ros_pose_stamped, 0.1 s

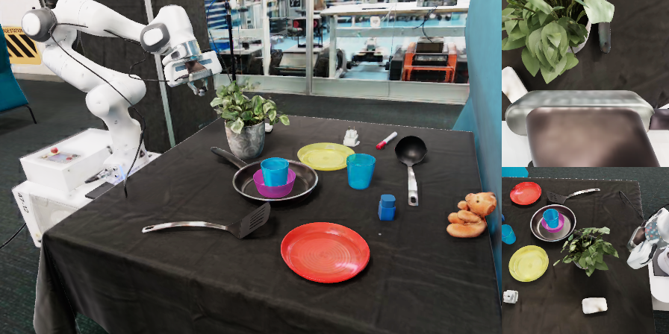R 291 99 212, 35 -14 -93, -45 -89 -3, 17. Camera 1007 -916 533, -42 78 -46, 90 44 -7
pose: {position: {x: 0.2908, y: 0.0989, z: 0.2118}, orientation: {x: 0.954, y: -0.229, z: 0.191, w: 0.029}}
gripper: {position: 0.0171}

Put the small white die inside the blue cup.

pose: {position: {x: 0.3365, y: 0.0165, z: 0.2493}, orientation: {x: 0.960, y: -0.231, z: 0.151, w: 0.035}}
gripper: {position: 0.0000}
